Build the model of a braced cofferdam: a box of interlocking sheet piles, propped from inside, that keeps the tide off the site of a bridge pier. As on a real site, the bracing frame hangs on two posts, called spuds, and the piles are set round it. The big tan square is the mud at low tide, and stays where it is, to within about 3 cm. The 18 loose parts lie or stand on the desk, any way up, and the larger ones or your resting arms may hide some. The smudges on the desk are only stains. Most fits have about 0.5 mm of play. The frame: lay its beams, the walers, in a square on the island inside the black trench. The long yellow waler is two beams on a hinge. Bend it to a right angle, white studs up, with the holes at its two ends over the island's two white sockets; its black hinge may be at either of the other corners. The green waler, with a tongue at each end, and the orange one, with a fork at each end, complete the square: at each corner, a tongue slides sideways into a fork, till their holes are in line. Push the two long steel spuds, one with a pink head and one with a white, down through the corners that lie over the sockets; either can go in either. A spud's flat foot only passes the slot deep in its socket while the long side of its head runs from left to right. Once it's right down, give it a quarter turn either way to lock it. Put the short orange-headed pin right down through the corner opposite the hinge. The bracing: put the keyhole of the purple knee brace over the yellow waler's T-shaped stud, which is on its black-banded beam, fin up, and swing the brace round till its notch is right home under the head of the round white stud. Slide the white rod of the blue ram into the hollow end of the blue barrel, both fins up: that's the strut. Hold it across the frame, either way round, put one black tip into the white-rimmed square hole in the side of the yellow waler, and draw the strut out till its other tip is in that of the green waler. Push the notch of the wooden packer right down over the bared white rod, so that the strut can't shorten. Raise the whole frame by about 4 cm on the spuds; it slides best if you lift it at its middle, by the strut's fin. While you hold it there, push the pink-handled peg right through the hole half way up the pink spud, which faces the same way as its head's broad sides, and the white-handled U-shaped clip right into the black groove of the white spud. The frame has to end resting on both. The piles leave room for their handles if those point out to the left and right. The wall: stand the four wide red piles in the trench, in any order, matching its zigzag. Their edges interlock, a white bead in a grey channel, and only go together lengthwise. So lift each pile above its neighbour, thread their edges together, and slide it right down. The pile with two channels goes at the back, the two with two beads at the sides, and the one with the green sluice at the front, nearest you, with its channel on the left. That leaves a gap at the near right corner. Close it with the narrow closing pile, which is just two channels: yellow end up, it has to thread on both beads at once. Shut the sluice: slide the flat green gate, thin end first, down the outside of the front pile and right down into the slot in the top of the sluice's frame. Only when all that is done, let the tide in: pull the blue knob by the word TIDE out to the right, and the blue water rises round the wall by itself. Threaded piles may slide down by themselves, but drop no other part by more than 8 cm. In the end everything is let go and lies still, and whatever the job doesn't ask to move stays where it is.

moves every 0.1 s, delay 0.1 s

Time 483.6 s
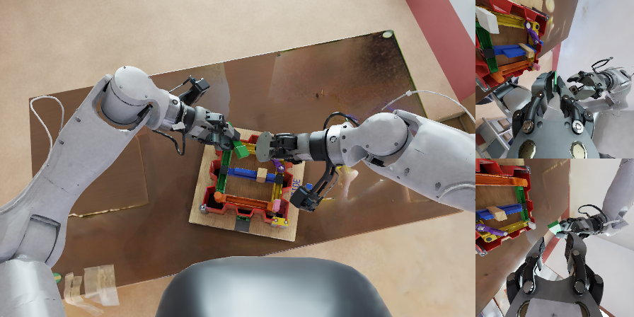C574 R513677304417555510446416504041e600592247 L501686315584553489553420526003e405659256

R508498498486511509500 L500501498490490486498
R508498498486511509500 L500500498490490486498
R507498497486511509500 L501500498490490486498
R507497497486511509500 L501500498491490486498
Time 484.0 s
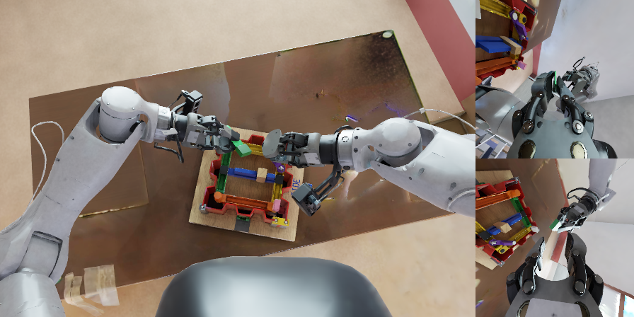C574 R515675304412546514459414530041e606596245 L501685314594533496531416544003e404667248

R507497497486510509500 L501501498491490486498
R507497498486510509500 L502500497490490486498
R507498499486511509500 L502500497490490486498
R507498498486511509500 L502500497492492488498
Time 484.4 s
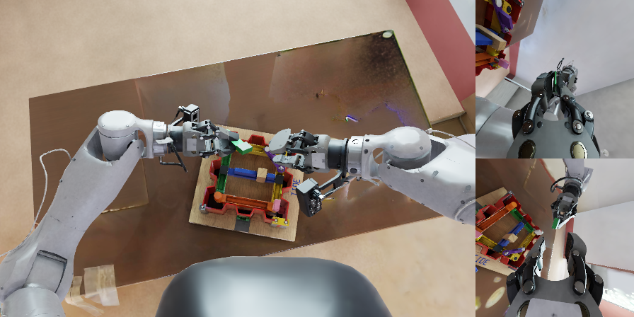C574 R518674304410539519476418552041e611599242 L501684314599513508507418557003e404675239

R507498498486511509500 L501501497493493490498
R501500500492506505500 L501500499496496494498
R496502501498502501500 L501500499498499497498
R493503502
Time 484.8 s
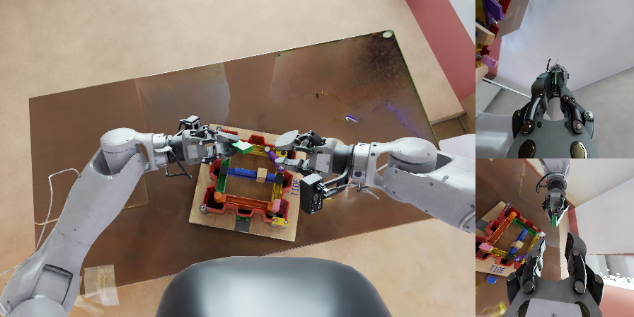C574 R520673303409534524490425566041e615602239 L501685313599503514493423564003e405680233

R492503502 L501500501499499498498
R492504502499500500500
R493503503 L501501500499499499498
R495502502
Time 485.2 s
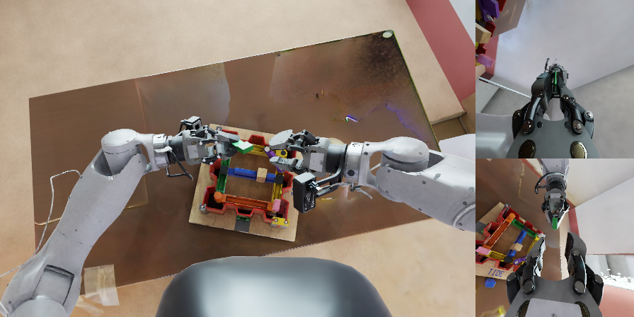C574 R516674304409534524490426566041e613602242 L502684313599501515491424564003e405681233

R498502501
hold
hold
hold
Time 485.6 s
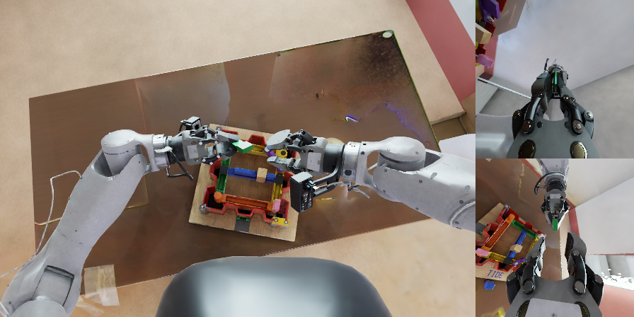C574 R516674304409534524490426566041e612602243 L502684313599501516490424564003e405681233

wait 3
R492502501501500500485
R485505502502501500485
R488504500501500500490
R489504499
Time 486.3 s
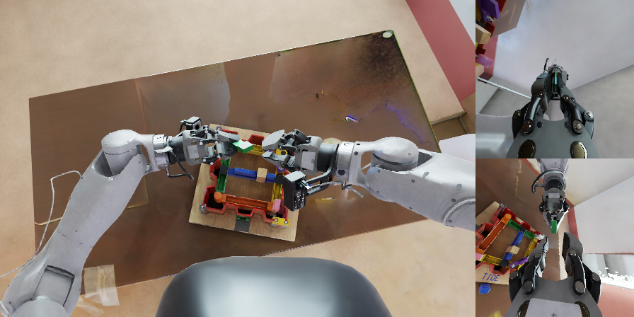C574 R513675305409534526490424565027e611603245 L502684313599501516490424564003e406681233

R489503502
R489504503
R491503502
R494502501
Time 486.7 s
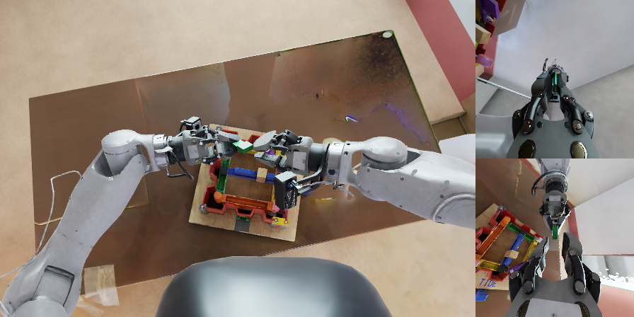C574 R509677306409534525490425565027e608603247 L502684313599501516490424564003e406681233

R495502501
R494502502
R493502502
R494502502
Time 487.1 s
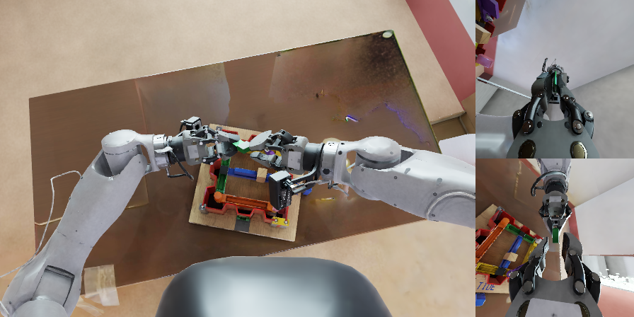C574 R507678306409534525490425565027e607604249 L502684313599501516490424564003e406681233

R497501501
hold
hold
hold
R499500500500501500473
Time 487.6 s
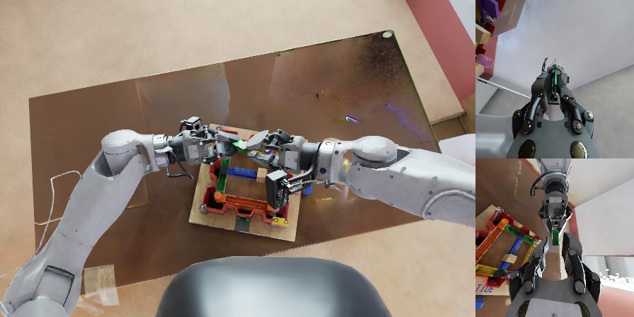C574 R505678307409534525490425565027e606604250 L502684313599501516490424564003e406681233

R499500500500500499473
R499499498500500500485
R499499499500500500489
R499499499500499500489
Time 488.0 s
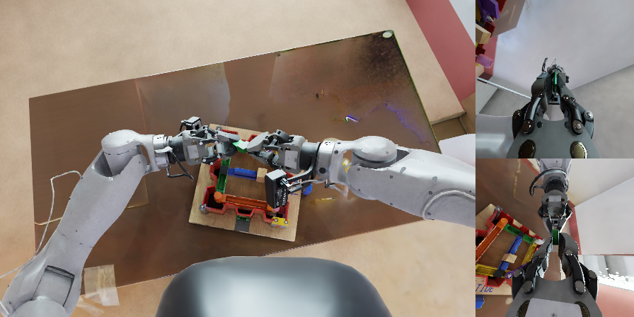C574 R505678307410534526490425565011e606604250 L502684313599501516490424564003e406681232

R499499498500499500489
hold
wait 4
L500501500500500500514
L500501500500499500514
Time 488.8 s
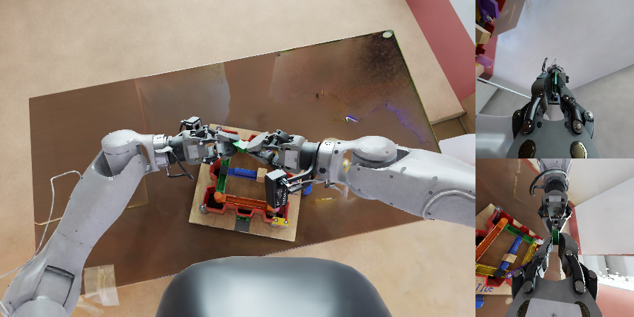C574 R505678307410534526490425565011e606604250 L502684313599500516490424564004e406681232

L500501500500499500511
R501500502
R501500502
R501500502
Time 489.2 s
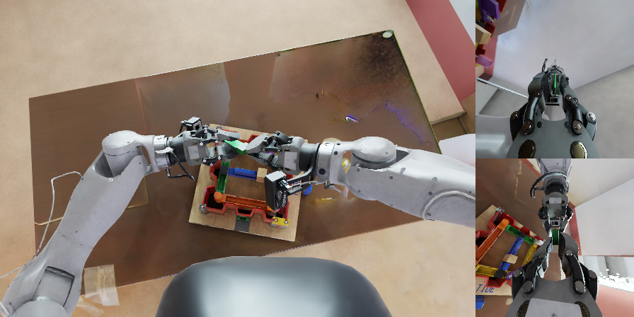C574 R505678306409534525490425565011e606604250 L502684313599501516490424564015e405681232

R501500502
L486500499
L474500497
L464505498502501503500
L463507499503502506500
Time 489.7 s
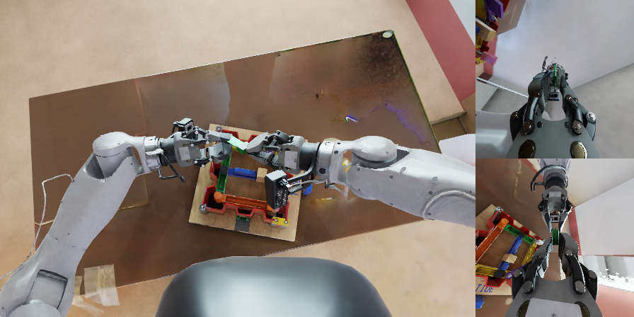C574 R505678307410534525490425565011e606604250 L496684312599500516490424564016e402680231

L465509502504502508500
L466511503505502509500
L465515503506503510500
L466517503506503510500
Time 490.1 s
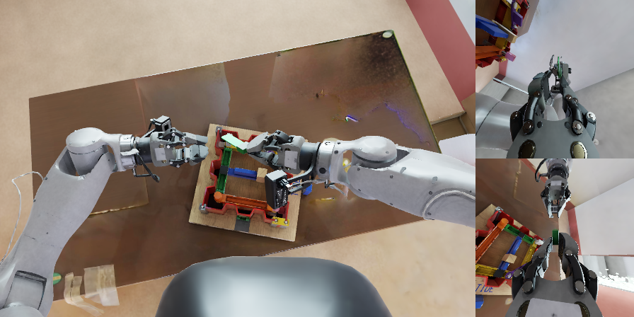C574 R505678307410534525490425565011e606604250 L482687312599509512501419559016e395674230

R500503496497502499490 L466517505506503511500
R499506492494504497490 L466517504506504511500
R499506490494504496490 L466516505506503510500
R499507488493504496490 L466516505506503510500
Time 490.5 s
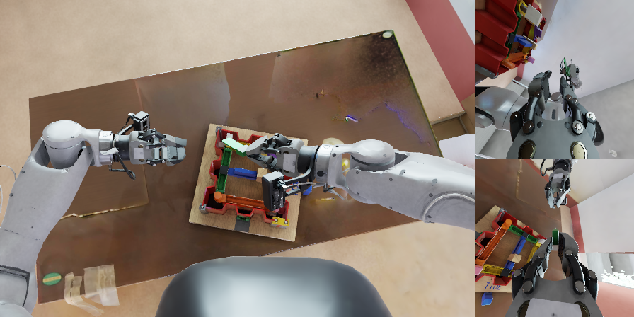C574 R505680305411538527490428569011e606603249 L469694312597522508515415551016e390668232

R499509486491505496490 L465517504506503511500
R499509485491505495490 L466516504506503511500
R499509485491506495490 L466516504506503511500
R499509485490506495490 L465516504507503511500
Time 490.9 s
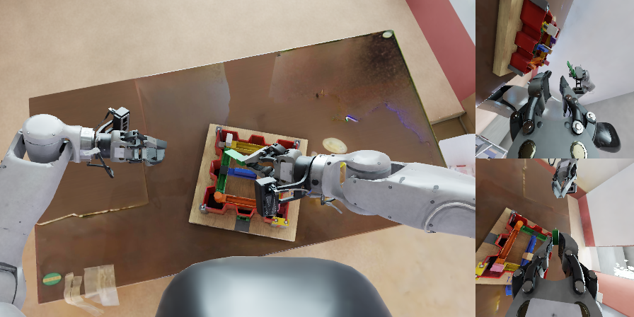C574 R505684300417547528492438578011e606601248 L456700313593536506530414542016e388663233

R498509484491505495490 L466516504506503510500
R498508485491505495490 L466516504505503510500
R498510483489506494490 L465516504506503510500e495484507
R498508486491505495490 L471512504505502509500e494485505
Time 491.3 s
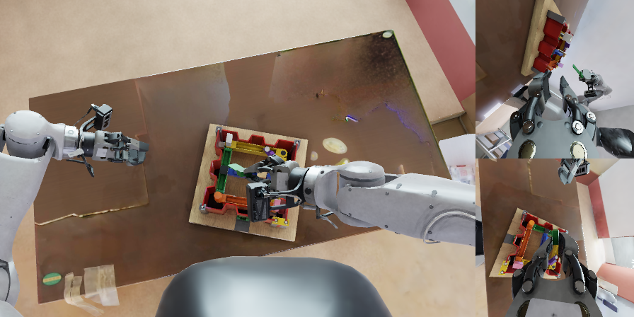C574 R505688295423557528495451587011e604598248 L443706314588548505544416532016e387660235

R497509483491505495490 L476510503503502508500
R498512481488507493490 L480509502503502506500
R497513477486507493490 L487506501502501503500
R497513478486507493490 L495503500
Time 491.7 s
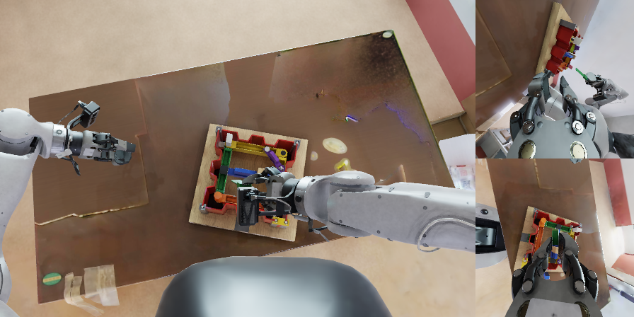C574 R505693288432568525501466594011e602596248 L434710315583555506552419526016e385656237

R498514478486508493490 L498501500e497492502
R497515478486508492490 L498501500e496491502
R497517478486507492490 L496502499
R498518480486507493490 L497501500
